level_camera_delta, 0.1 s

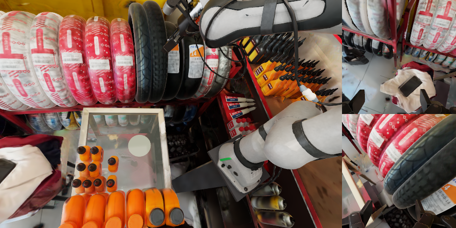R 85 418 542, -35 91 24, 43 -7 90, 73. L -615 307 1, -20 89 42, 88 -3 48, 90. Camera 876, 20 86 48, 97 -23 0

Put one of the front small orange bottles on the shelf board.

R460514500500487504491
